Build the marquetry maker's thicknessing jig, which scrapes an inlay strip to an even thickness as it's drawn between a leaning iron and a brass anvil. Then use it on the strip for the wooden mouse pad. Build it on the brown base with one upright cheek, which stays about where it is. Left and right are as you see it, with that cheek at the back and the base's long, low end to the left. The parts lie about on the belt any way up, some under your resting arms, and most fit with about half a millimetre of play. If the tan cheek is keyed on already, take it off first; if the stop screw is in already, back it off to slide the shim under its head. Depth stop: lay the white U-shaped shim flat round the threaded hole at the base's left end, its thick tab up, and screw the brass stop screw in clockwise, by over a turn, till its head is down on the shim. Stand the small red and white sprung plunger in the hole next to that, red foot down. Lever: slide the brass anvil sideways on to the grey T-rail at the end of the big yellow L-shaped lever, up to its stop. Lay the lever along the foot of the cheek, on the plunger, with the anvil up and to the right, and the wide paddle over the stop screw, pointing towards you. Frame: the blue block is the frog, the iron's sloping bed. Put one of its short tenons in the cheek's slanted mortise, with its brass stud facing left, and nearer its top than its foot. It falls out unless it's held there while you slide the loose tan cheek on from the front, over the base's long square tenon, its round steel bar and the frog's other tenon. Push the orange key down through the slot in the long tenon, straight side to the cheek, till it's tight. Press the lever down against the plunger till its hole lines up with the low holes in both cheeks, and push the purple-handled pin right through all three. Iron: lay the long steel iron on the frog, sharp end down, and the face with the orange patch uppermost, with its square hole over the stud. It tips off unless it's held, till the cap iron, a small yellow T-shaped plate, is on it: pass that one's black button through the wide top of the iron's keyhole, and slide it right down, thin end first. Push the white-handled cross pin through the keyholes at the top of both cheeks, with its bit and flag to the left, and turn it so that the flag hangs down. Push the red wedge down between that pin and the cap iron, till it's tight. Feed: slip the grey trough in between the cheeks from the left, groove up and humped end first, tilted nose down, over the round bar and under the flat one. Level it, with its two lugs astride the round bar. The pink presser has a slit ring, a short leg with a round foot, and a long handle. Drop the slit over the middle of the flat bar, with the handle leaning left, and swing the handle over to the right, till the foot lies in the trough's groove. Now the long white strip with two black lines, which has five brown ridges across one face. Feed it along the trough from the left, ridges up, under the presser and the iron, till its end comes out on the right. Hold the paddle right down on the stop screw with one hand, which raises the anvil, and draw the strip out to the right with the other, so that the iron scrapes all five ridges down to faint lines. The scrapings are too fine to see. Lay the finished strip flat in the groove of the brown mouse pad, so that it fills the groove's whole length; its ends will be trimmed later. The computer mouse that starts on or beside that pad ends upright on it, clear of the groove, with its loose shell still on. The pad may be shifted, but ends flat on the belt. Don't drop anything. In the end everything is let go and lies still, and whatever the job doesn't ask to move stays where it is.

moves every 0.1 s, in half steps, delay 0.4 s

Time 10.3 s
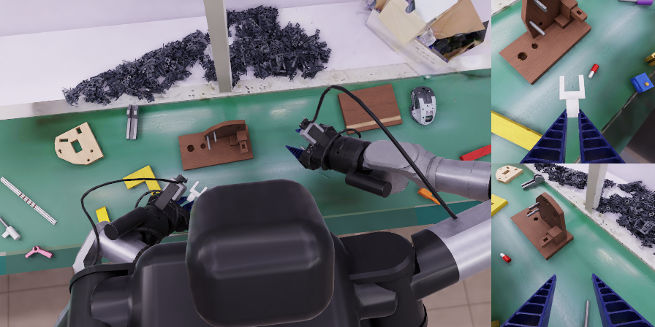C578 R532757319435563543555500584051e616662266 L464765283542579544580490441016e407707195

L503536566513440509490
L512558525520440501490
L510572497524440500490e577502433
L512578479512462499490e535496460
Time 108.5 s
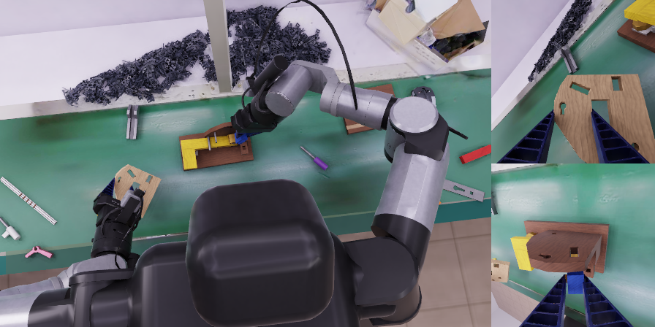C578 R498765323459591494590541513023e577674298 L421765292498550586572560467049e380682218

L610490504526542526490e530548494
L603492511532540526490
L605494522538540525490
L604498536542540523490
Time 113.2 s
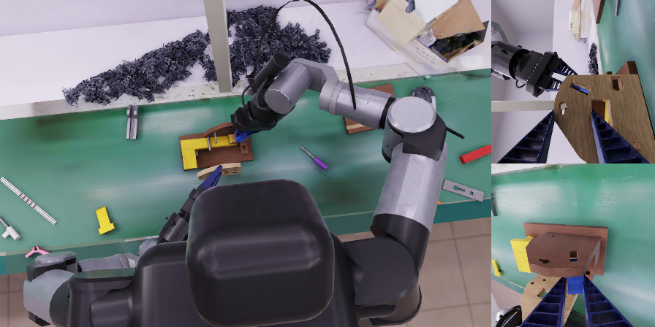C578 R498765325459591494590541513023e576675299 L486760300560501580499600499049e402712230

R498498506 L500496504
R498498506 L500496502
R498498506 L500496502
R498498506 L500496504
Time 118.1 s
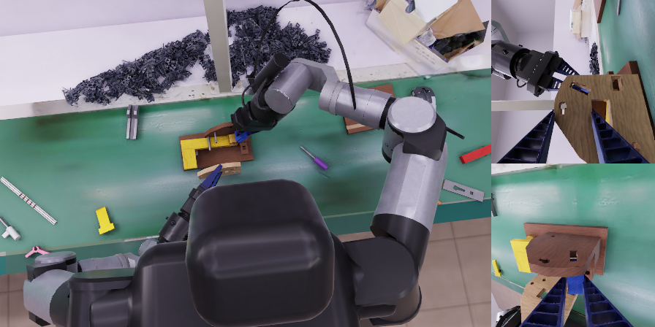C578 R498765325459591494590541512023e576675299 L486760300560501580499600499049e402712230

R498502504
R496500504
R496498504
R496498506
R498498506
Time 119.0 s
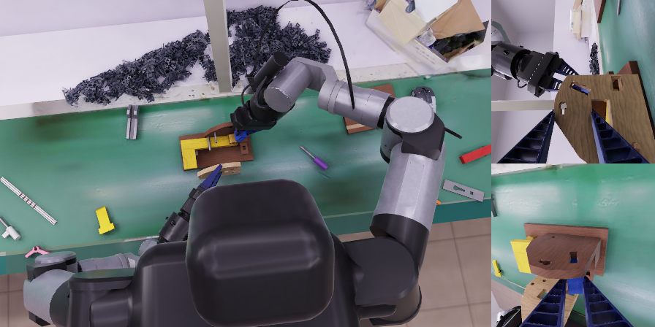C578 R498765325459591494590541512023e575675299 L486760300560501580499600499049e402712231

R498498506
R498498506
R498498506
R498498506
R498498506 L515504513
R498498506 L530506526
R498498506 L534506533
R498498506 L532508534500502500490
R498498506 L516508527
R498498506 L502508522
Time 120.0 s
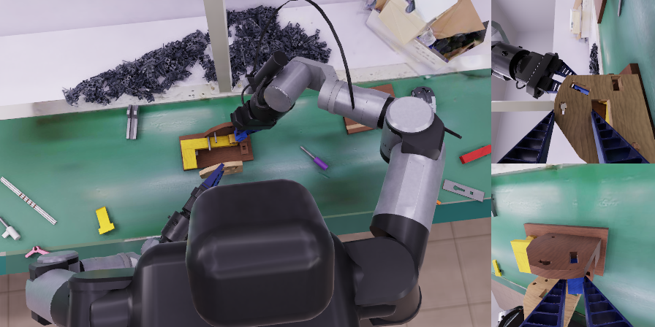C578 R498765325459591494590541512023e575675299 L488760302560501580500600499049e404713231

R498498506 L497508514
R498498506 L499504510
R498498506 L498504504
R498498506
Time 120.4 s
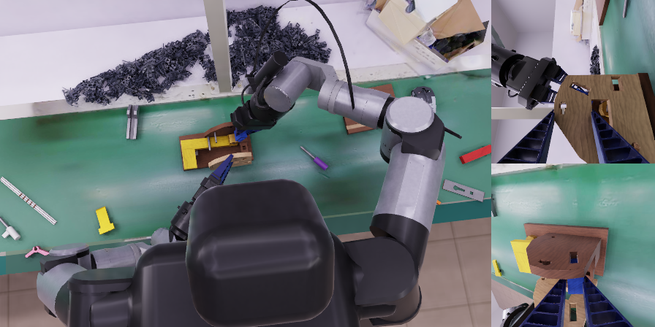C578 R498765325459591494590541512023e575675299 L493761308560500580501600499049e408716235

R498498506
R498498506
R498498506
R498498506
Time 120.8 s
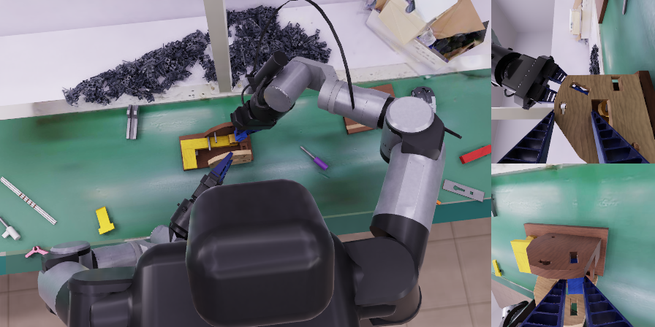C578 R498765325459591494590541512023e575675299 L493762309560501580501600499049e408716236

R498498506
R498498506
R498498506 L500504502
R498498506 L500510504
R498498506 L502506506
R498498506 L499502510
R498498506 L499498508
R498498506 L498498506
R498498506 L500498504
R498498506 L502498504
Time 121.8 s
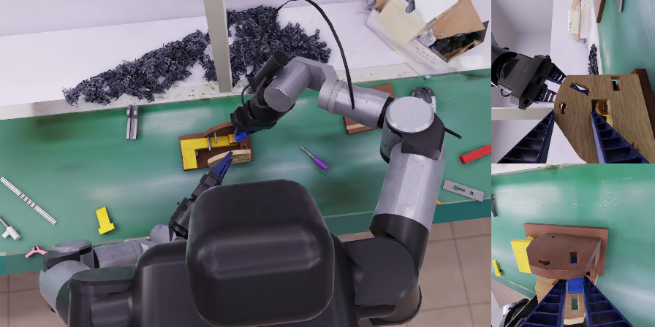C578 R498765325459591494590541512023e575675299 L493763310560501580500600499049e409716236

R498498506 L502500504
R498498506 L502502506
R498498506 L499500510
R498498506 L497498514
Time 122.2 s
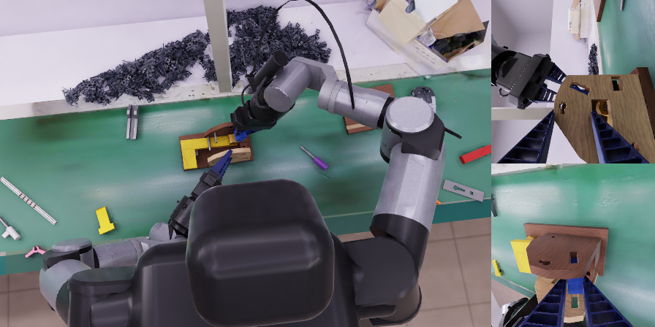C578 R498765325459591494590541512023e575675299 L493763311560501580500600499049e409716237

R498498506 L497498512
R498498504 L497498508
hold
hold
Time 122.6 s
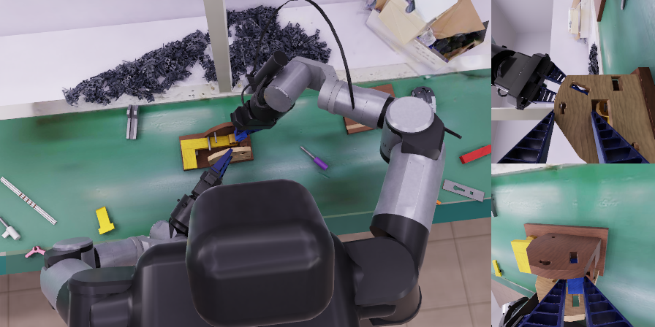C578 R498765325459591494590541512023e575675299 L493763312560501580500600499049e409716238

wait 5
L499500508
L499502516
L497506520
L497508518
L499510510
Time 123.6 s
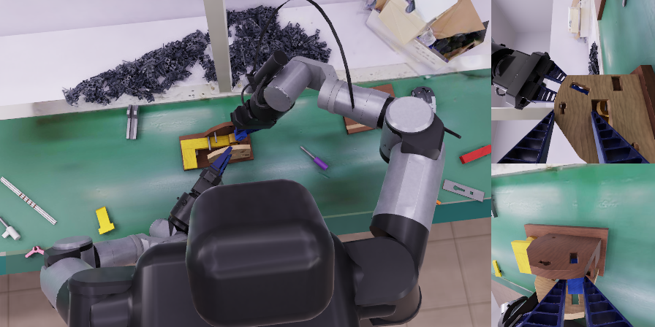C578 R498765326459591494590541512023e575675299 L493763313560501580500600499049e409716239

L502510502
L502510500
L500510500
L498506500
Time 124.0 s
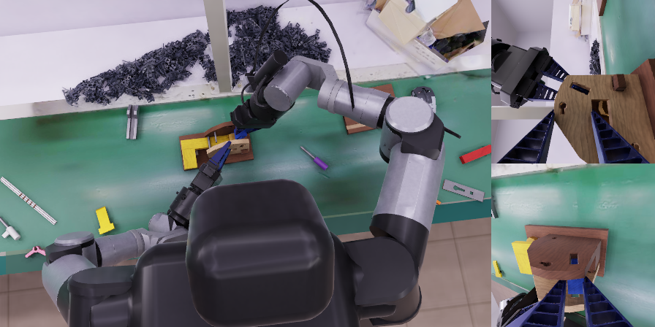C578 R498765326459591494590541512023e575675299 L492763317560500580501600500049e410716241

L498504498
L500504500
L500504502
L502506502
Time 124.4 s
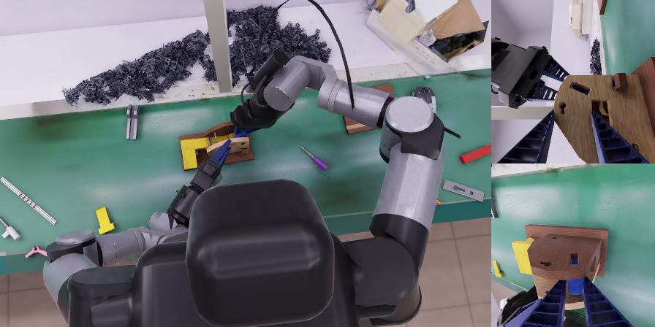C578 R498765326459591494590541512023e575675299 L492763318560500580501600500049e411716241

L502506502
L500506500
L498506500
L498504500
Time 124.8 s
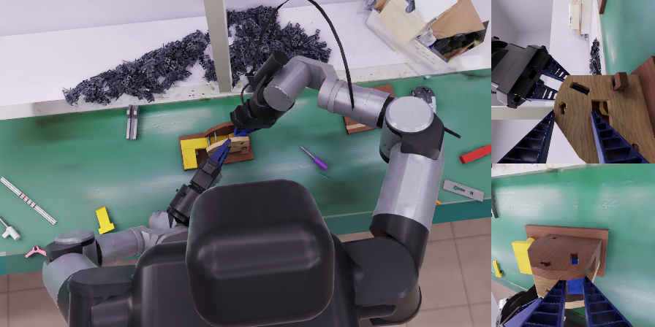C578 R498765326459591494590541512023e575675299 L492763319560500580501600499049e411716241

L500504500
L500504500
L500506502
L500506504
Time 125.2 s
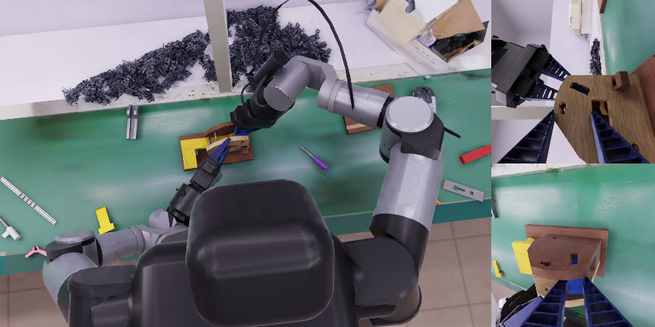C578 R498765326459591494590541513023e575675299 L492763319560500580501600499049e411716242

L500506506
L500506504
L500506502
L500506502
L500504502
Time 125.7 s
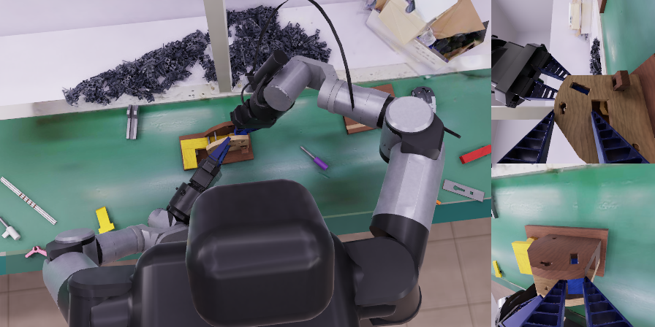C578 R498765326459591495590541513023e575675299 L492763320560500580501600500049e411716242

L500500500
hold
hold
hold
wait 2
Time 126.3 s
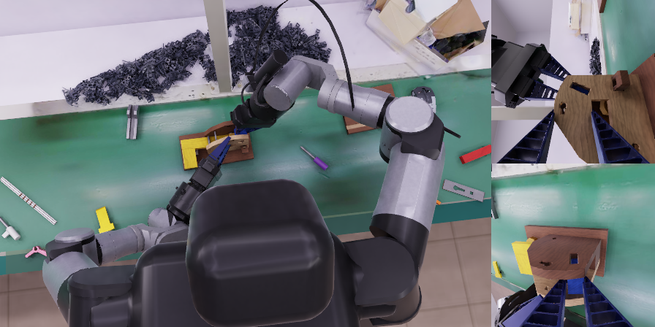C578 R498765327459591495590541513023e575675299 L492763320560500580500600499049e411716242

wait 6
R500500496500500502514 L500500500500500500514
R500500496500500502509 L500500500500500500509
R500502498498500500506 L500500500500500500507
R506504502 L500502498
R504504502 L500504496
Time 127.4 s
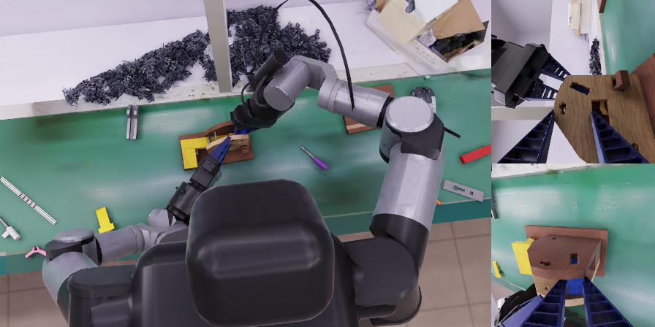C578 R498765326459591495590542513024e575675299 L492763320560501580500600499049e410715242

R504502502 L502502496
R504502502 L502504496
R504502502 L502504496
R504502502 L502504496
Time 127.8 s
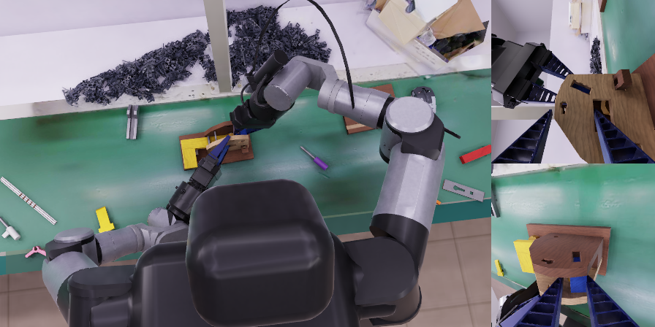C578 R497764326458591494590542512032e575675299 L492763321560500580501600499058e410715242

R504504502 L502504496
R504502502 L502504496
R504502502
R502502502
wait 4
R510484503 L485500481
R518466503 L469500460
R526456504502502500500 L463500453
R528458500502504498500 L469498458
R563478489503526482500 L452494466477494486500
R594496477506548470500 L436490473456488475500
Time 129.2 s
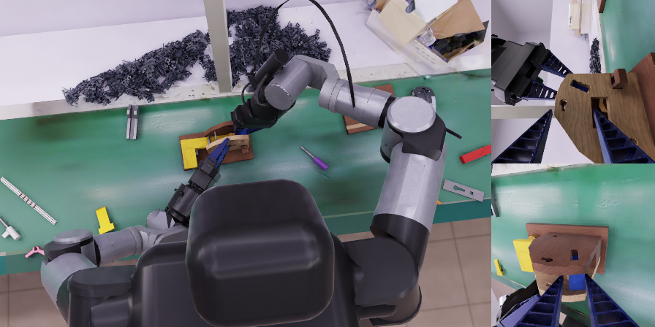C578 R498763326459591494590542512032e576674299 L490763318560500580500600499058e409715241

R603512463506550466500 L437480485450484470500
R599516461507550464500 L444478496448484468500
R601518461506550466500 L442476500446486468500
R601518461506548468500 L436476499448486468500
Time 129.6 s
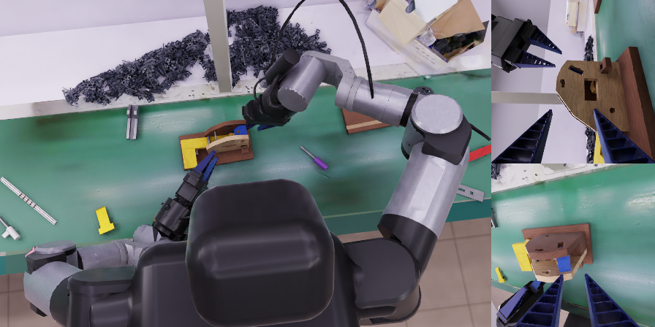C578 R509756326467594502594533498032e584667297 L480764310558507581506599487058e400710236

R603520461504546468500 L436474499448486470500
R603520461504542470500 L436474501448486470500
R605520463504542472500e523520482 L438472504450486470500
R605520461504544472500e521526481 L436476501450486472500
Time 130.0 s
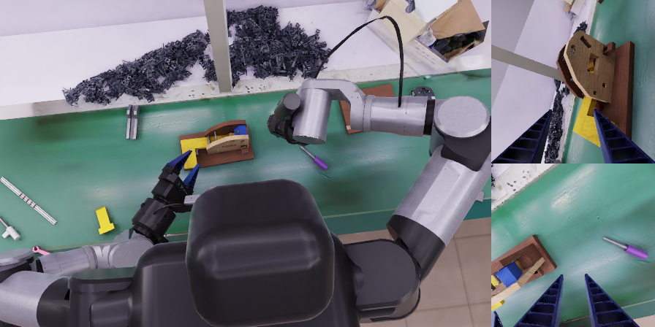C578 R531760320495599515591511461032e592661294 L466762308552528581531582451058e387695232

R603520463504544472500 L440476504450486472500
R603520463504544472500 L448478504452488474500
R562512476501526484500 L465486508473492486500
R564512479501526484500 L468494506480494493500e498500470
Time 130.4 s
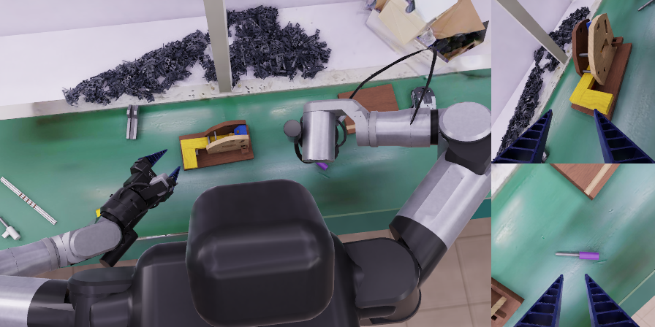C578 R553764313522596516573494432032e595663291 L452758307552548571554546429058e378675232

R590514472504540474500 L472494498475494488500
R609518464504544470500 L472490504481492489500
R605520463504544472500e513528481 L477492506488494493500e502514476
R607520462504546470500e511530481 L492496501492498495500e501510488
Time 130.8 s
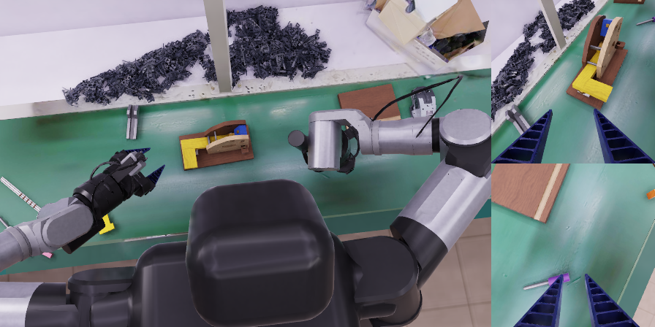C578 R569767307541591511552487416032e597667289 L443755307555559559564515425058e376664230

R607518464506548468500 L494496504
R603518463506550468500
R605518461504554466500
R605518463505556464500
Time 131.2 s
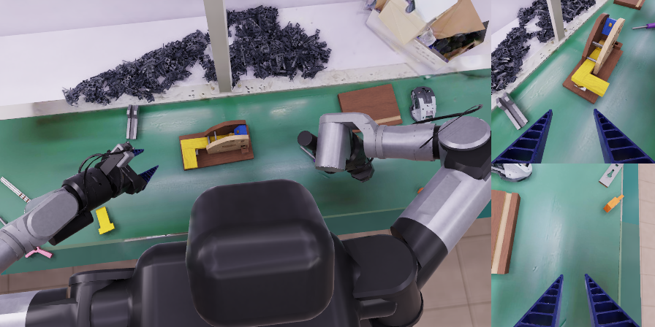C578 R590770301560580497519483403032e599671286 L439754306557562553567501426058e376667224

R605516463507558462500
R584512470506546470500
R564508477504534478500
R539508485503522486500
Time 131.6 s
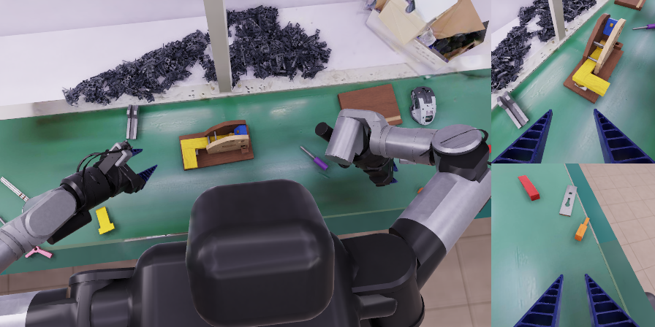C578 R612774294572565475478488403032e599677284 L438754307558562553568500426058e376667223

R527506490503514490500
R514504495500508496500
R508502497500506498500
R502502496
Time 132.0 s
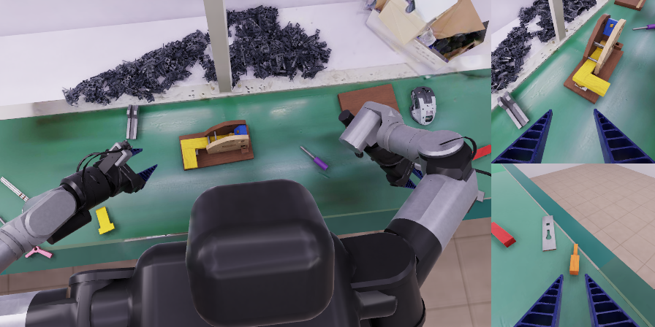C578 R627776288573552455449498414032e596684284 L438754307558562553568500426058e376667223

Re495494508
Re495494508
hold
hold
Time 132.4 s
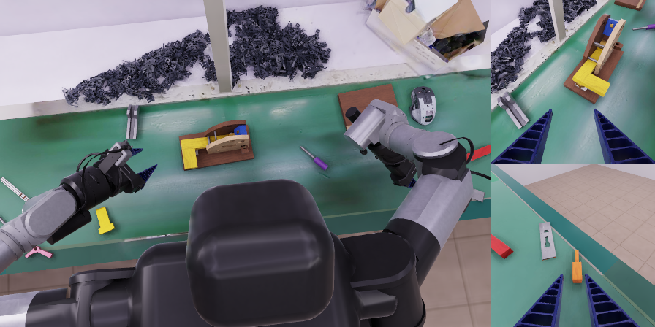C578 R630776287572550452444501417032e594686284 L438754307558562553568500426058e376667223

hold
R506518494
R513532489
R515528485498502498500
